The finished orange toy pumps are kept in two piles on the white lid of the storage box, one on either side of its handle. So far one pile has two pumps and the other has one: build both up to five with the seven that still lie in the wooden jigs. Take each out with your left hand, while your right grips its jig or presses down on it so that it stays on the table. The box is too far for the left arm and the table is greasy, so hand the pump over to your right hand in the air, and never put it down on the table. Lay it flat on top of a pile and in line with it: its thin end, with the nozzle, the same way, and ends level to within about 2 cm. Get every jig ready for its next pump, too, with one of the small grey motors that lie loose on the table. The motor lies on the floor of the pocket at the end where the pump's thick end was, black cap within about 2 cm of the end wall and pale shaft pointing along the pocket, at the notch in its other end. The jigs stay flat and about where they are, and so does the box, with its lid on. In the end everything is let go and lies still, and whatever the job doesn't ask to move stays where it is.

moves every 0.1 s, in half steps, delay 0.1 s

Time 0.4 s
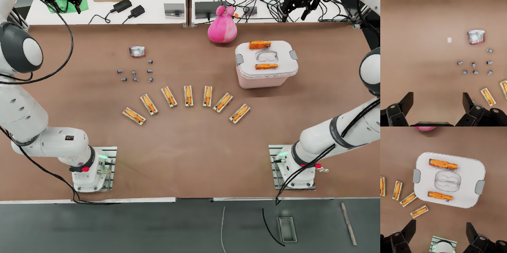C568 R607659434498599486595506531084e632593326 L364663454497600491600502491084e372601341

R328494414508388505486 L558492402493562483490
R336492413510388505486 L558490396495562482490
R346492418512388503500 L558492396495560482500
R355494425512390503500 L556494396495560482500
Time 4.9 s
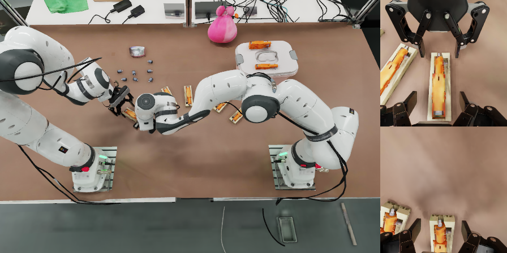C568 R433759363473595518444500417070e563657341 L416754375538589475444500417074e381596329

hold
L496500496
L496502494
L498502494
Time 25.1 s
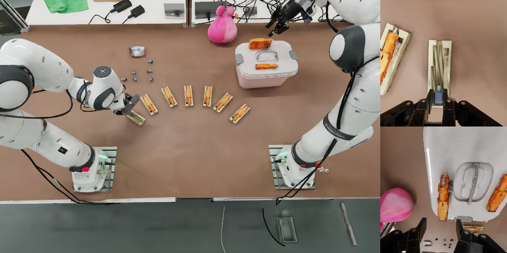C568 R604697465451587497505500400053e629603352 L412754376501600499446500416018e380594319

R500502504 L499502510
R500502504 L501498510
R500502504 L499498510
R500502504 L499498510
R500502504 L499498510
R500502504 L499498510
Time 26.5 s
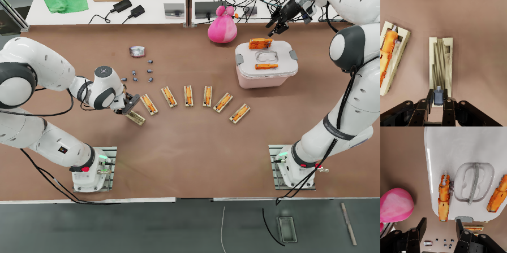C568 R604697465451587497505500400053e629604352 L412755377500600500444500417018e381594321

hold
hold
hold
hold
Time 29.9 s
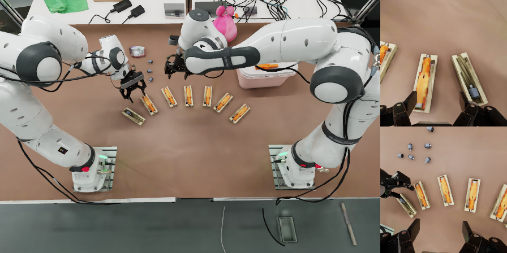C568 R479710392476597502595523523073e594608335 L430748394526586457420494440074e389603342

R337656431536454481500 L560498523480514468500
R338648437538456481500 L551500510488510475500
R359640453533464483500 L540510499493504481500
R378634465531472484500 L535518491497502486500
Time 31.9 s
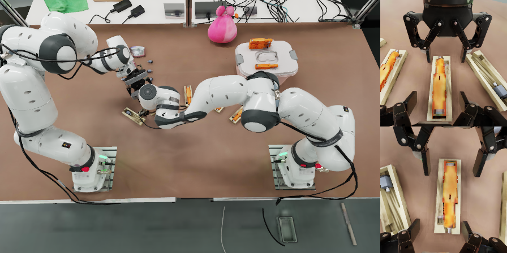C568 R446760378486597521584500555073e561649333 L437755397535579449416501445074e389612356

R505502510 L498498496
R505502508 L496500496
R504502506 L494500496
R502502504 L494502496
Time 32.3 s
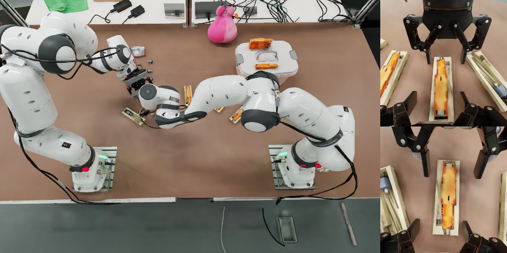C568 R446760379486597522584500555073e561650333 L437754397535579449416501445074e389612355

L496500496
L496500498
hold
hold
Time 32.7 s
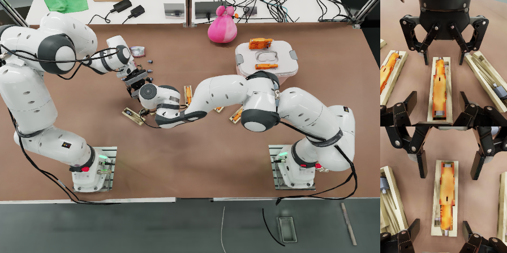C568 R447760379486597522584499555073e561650334 L437754396534579449416501445074e389611355

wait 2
R506498502
R513498507
R512498507
R510498503
R508498499498500500460
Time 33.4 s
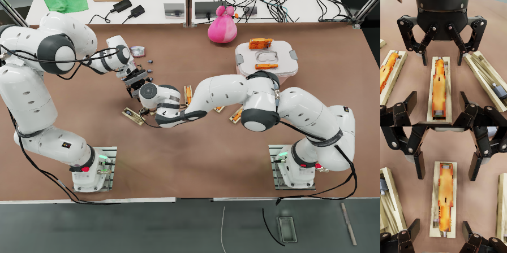C568 R447760380486597522584499554073e561650334 L437754396534579449416501446074e389611355

R508498497498500500460
R508498497498500500460 Le485502507
R508498497498500500460 L500500500e483502507
R508498495498500500460
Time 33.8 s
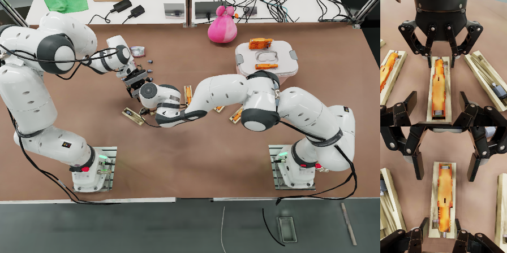C568 R447760380486597522584499554045e562650334 L437754396534579449416501446074e388611355

R508498495498500500460
R508498495498500500460
R508498495 L502504498
R508498495
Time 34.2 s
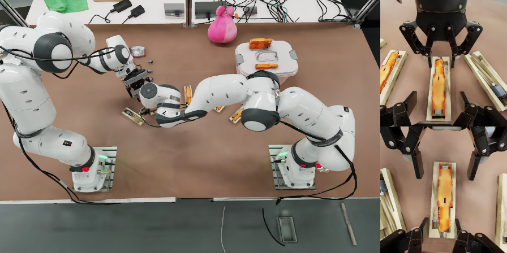C568 R447760380486596522584500554045e562649334 L437754396534579449416501445074e387611356

R508498495
R506498496
R502498496
hold
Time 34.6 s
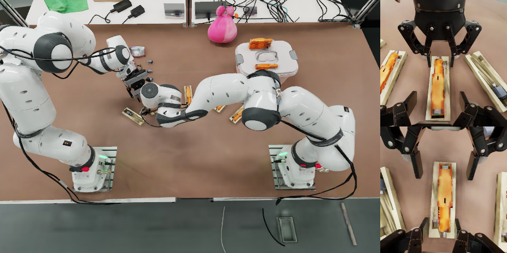C568 R448760380486597522584500554045e562648334 L437754396534579449416501445074e387611356

hold
hold
L502502500498500500462
L506502500498500500462
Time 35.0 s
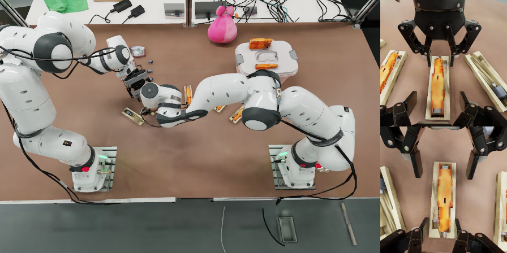C568 R448760380486597522584500554045e562648334 L437754396534579449416501445074e387611356

L506506500498500500463
L506510502498500500479
L504512502500500498494
L504514504
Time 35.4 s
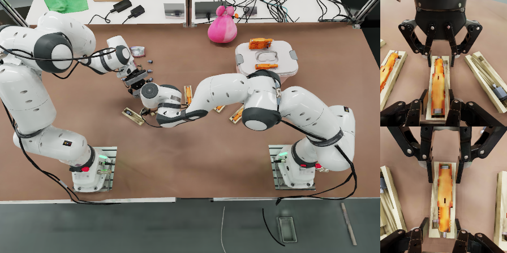C568 R448760380486597522584500554045e562648334 L437755396534579449416500445037e387611356

L504514504
L506514502e489512517
L506514502e487512517
L504514502
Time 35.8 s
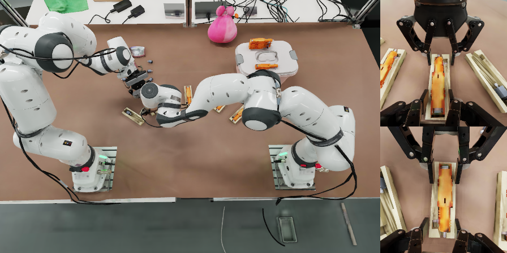C568 R448760380486597522584500554045e562648334 L437756396534579449416501445036e386612357

L502516502
L502518502
L502518502
L502518502
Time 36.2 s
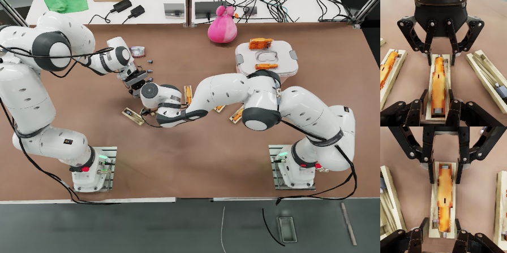C568 R448760380486597521584500554045e562648334 L437756396535579449417501445036e385612357

L502510502500500502464
L502500502500500502464e487504507
L502500502500500500465e485504507
L500502500498500500476
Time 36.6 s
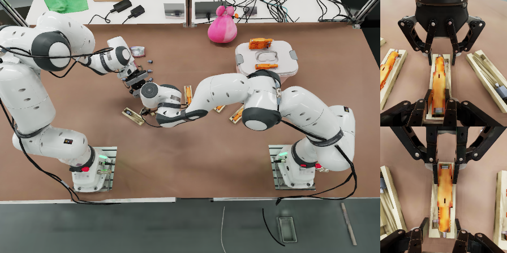C568 R448760380487597521584500554045e562648334 L438756396534579449416501445024e385612357

L500494500498500500477
L500486500498500500477
L502462498
L502438498
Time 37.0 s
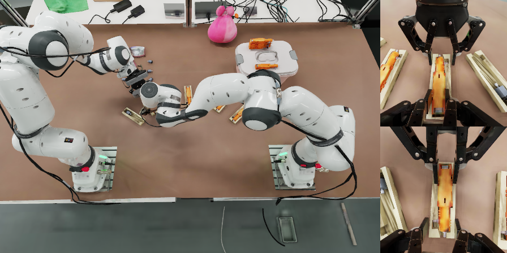C568 R448759380486597521584500554045e562648334 L437755397534579449417501445024e383612357

L502440498
L500448498
L498468496
L499484492
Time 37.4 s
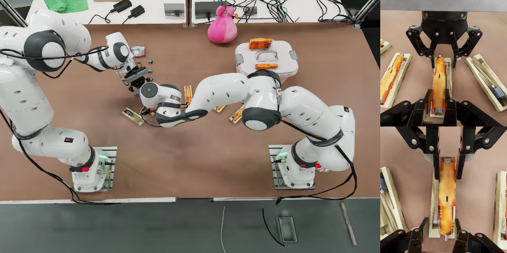C568 R448759380486597521584500554045e562648334 L438750398534580450417501445024e383610355

R500502500500498500515 L497490488
R500504500500498500515 L499490488
R500502500500498500515 L499480490
R500502502500500500511 L499472492
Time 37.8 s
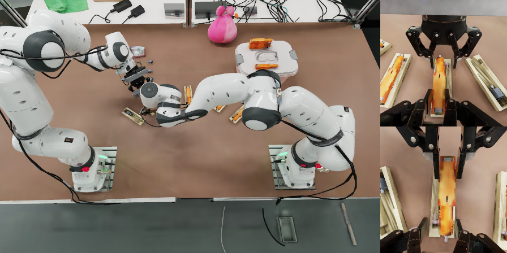C568 R448759380486597521584500555061e562648334 L438750397534580450417501445024e383609354

R498492506502500502500 L499456492e486482477
R495482512504500502500 L499440492e484476469
R486450529512498507500 L498434494
R480420545519498512500 L496436494
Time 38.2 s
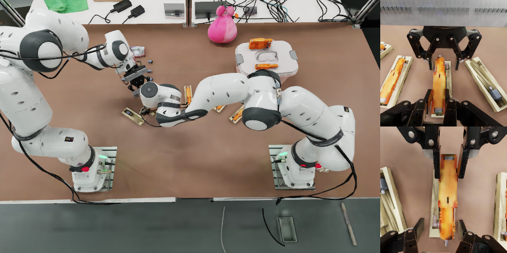C568 R447758381486597522584500555060e562647334 L438745398534579450417501445024e382608353

R478404552523496514500 L497450492
R482400551525496514500 L499464490
R491426533519498510500 L499478488
R503454518514500505500 L499486488
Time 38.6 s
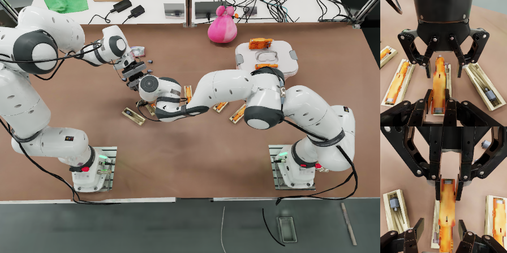C568 R442744389478593530583501556060e563644334 L438741398534580450417501444024e381606350

R510484505508500501500 L497488488
R512500497506502500500 L497488488
R510504497 L499488492
R508502497506502500500 L499488492
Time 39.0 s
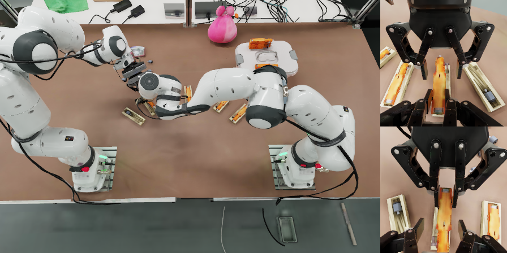C568 R443743389478593531582501557060e564642334 L438741397534579449417501445024e381606350

R508498499506502500500 L498488494
R506496500506502500500 L498488496
R506496500506502500500 L498492498
R506496500506502500500 L500496498
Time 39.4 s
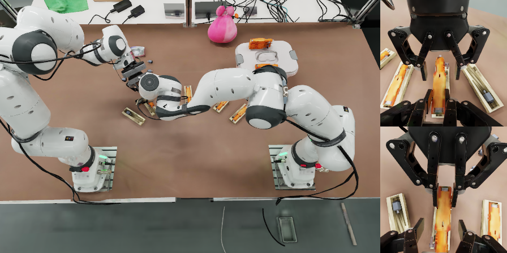C568 R443743389478592531582501557060e564642333 L438739397534579449416500445024e381606349

R506496500
R506496498
R506494498
R504494500
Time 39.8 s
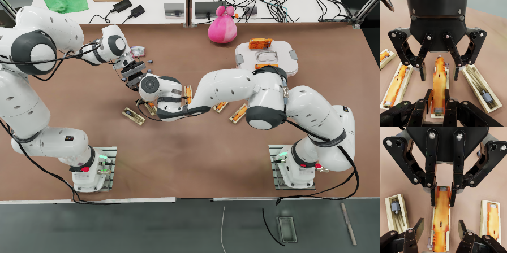C568 R443743389478592533583500556060e564642333 L437739396534579449416500445024e381605349

R502496500
hold
hold
hold
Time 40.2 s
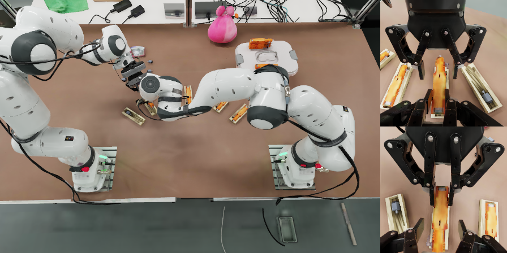C568 R444742389478592533583500556060e564641332 L437739396534579449416500445024e381605349

hold
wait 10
R494500500500502502460
R492498497498506502460
R492498497500504502460
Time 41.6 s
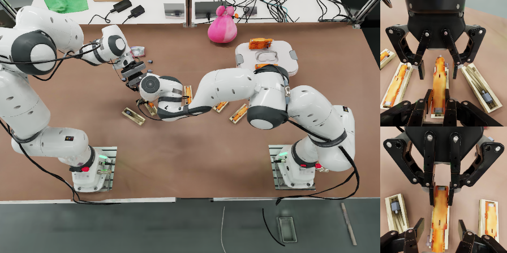C568 R444742389478592533583500555044e564640332 L437739396534579449416500445024e381605349

R494500500500502500460
R496500500500500500471
R498502502500500500476
R498502502500500500476 L500502500500500500521
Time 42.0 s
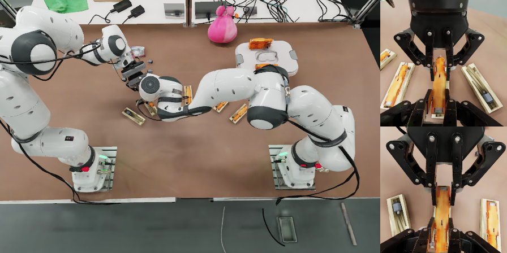C568 R443742388477592533584501555024e564641332 L438739396534579449417501445024e381605349

R498502502500500500476 L500502500500500500521
L500500500500500500521
L498500502500500500513
L491484511
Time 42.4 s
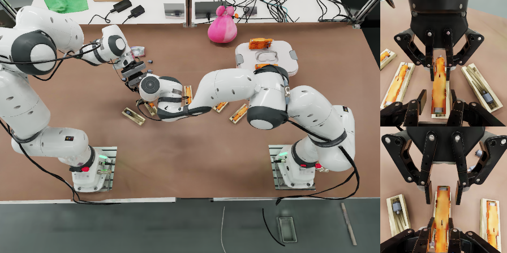C568 R443743388478592533584501555024e564641332 L438739396534579449417501445045e381605349

R498498502 L484468523
L477452532
R500498502 L469442540502502500500
R521498512500498498490 L458456555512506505500
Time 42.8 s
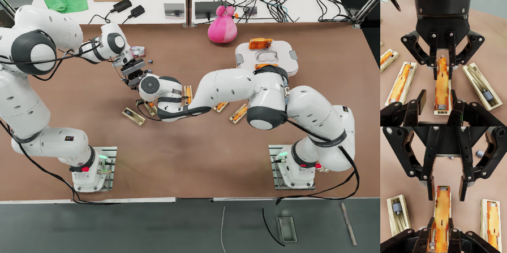C568 R443742389477592533584501555024e564641333 L437736400536579449417502444044e380605348

R541496519500494498490 L449474568523510512500
R591472541500484498490 L428488605541518519500
R638446557498474500490 L413494642556524526500
R683396570498466498490 L405494665564530531518
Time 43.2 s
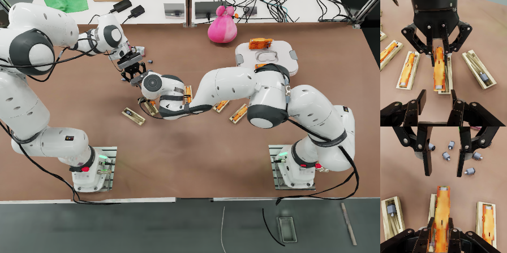C568 R448742395476591534581500558024e569635335 L429734414527588462414505450044e380604348

R713354567496464498490 L406492671566532533518
R721328549496462496490 L415508660560532533517
R718324531496462498490 L424526647554530532505
R709334520494462498490 L445570610538524525500
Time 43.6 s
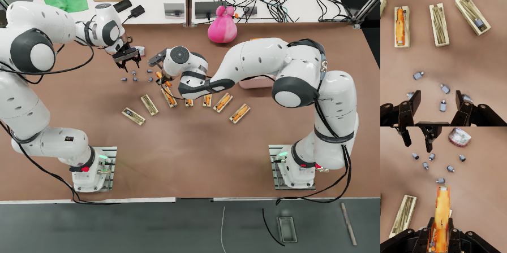C568 R474720413472591530571499570024e587616340 L416734439508599491406504465062e380606349

R703348520496462500490 L461610583525516520500
R699374525496464498490 L480630545511508511500
R696394529498464496490 L494634524504502506500
R692432533498466496490 L499598514
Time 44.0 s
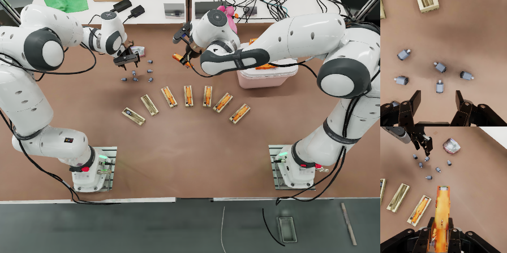C568 R501698423467591523558500582024e608601336 L412751446502600499404502471062e382611356

R686462534500466498490 L497560514e499536540
R680492536500466498490 L495522518e496518520
R677510540500466498490 L495500518
R675512542498466500490 L495494516
